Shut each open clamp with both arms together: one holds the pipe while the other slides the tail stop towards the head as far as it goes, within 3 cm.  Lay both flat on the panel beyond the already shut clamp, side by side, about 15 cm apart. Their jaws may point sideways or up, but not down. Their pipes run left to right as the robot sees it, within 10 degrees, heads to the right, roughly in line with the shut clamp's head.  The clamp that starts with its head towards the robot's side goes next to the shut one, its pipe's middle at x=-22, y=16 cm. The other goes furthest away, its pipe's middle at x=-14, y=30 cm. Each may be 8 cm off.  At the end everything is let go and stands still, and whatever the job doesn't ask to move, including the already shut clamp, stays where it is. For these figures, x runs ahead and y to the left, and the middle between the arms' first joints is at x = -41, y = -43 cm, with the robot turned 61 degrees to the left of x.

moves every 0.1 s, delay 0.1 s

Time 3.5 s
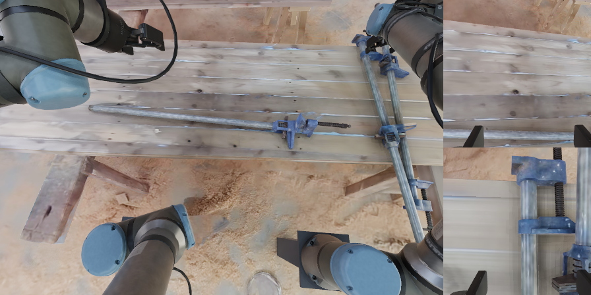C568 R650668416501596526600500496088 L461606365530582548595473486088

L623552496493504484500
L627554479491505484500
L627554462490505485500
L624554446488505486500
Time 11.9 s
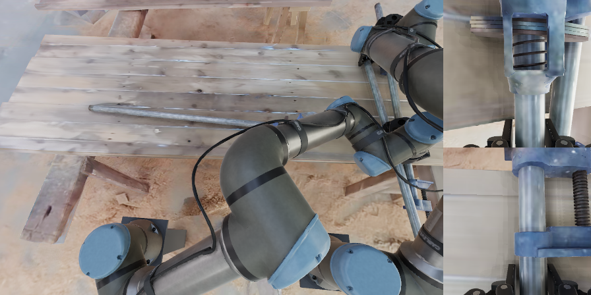C568 R651688421501597526600500495033 L648687308542591502591458496033

hold
R499499500500500500467 L500501500500500500467
R499499499500500500467 L500502500500500500467
R499498499500500500467 L500502500500500500468
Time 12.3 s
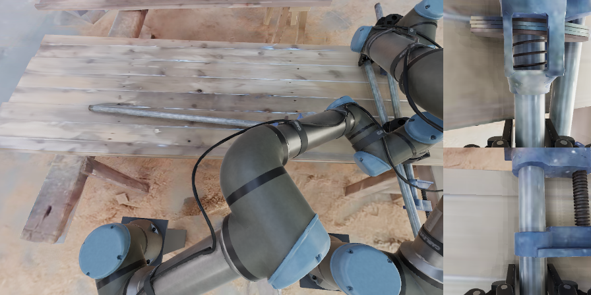C568 R651688421501597526600500495026 L648687308542591502591458496025

R498498499500500500474 L500502500500500500475
R498498499500500500474 L500502500500500500475
R499499499500500500474 L500502500500500500475
hold
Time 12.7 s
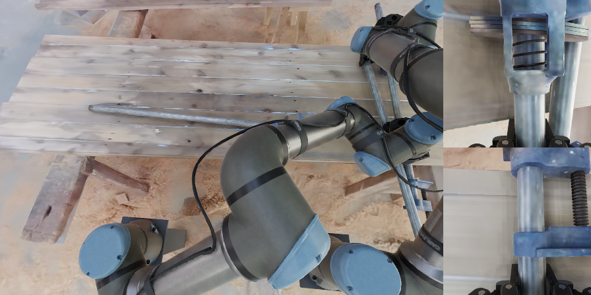C568 R651688421501596526600500495026 L648687307542591502591458496026

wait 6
R498498500 L499501501
R497497500 L498500501
R495496500 L495499501
R493495500 L492498501
R490494501 L490497501
R488493501 L490495502
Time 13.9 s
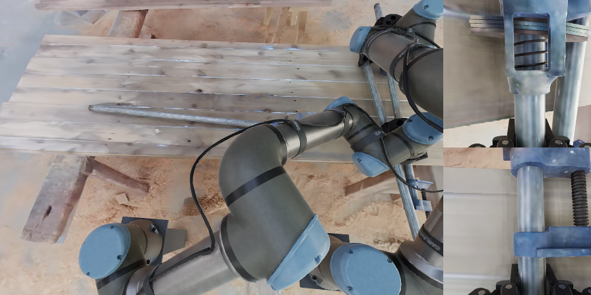C568 R649688421501597525600500495026 L646687307542591501591458496025

R486492502 L488494503
R485492502 L486493503
R484492503 L485492504
R484492503 L486492504
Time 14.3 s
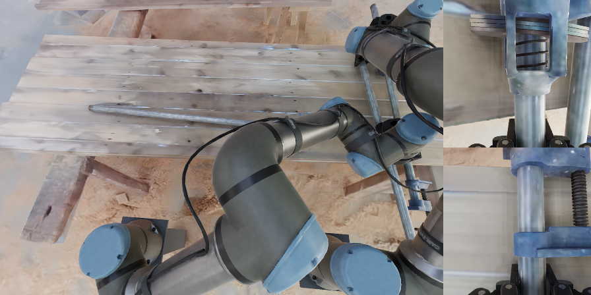C568 R644687420501597525600500495026 L641687307541591501591459496025

R490493503 L492492504
R491493502 L493492503
R490493502 L492492503
R489493503 L491491503
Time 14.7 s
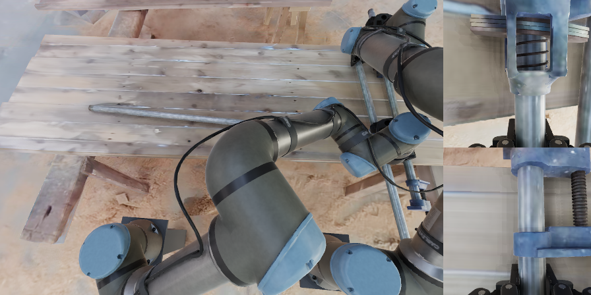C568 R640687421501597525600500495026 L637687307541591501591459496025

R490493503 L492491504
R491493503 L493491503
R491493502 L493491503
R493493502 L495492503
